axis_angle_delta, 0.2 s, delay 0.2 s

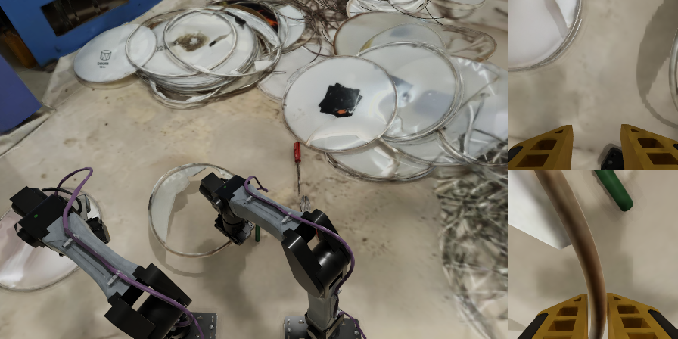R 228 52 96, -2 1 -100, -60 -80 1, 10. L 155 392 214, 24 13 -96, 45 -89 -1, 32. Camera -116 -5 945, 56 1 -83, 3 -100 1

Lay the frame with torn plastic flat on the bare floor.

right position: -0.2 1.9 -5.0; rotation: 0.44 -0.90 0.08 1.9; gripper: 0.0
left position: 0.0 0.0 0.9; rotation: 0.64 -0.77 -0.01 2.3
